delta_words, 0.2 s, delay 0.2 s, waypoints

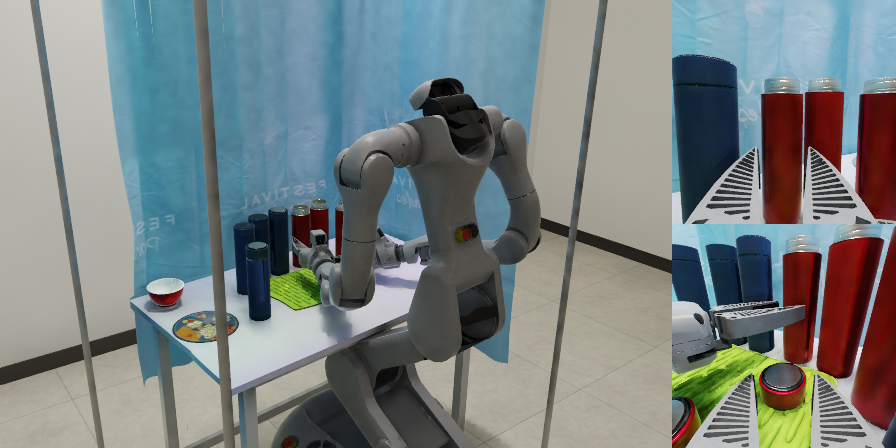R -18 868 1988, -90 30 32, 33 0 94, 75. L -104 791 2017, -29 -2 96, 96 0 29, 61. Camera 897, 0 34 94, 100 0 0

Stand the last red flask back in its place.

R right 29 up 16 near 12 tipright 1 open 2 L right 10 down 7 near 36 tipnear 1 ccw 1 open 9
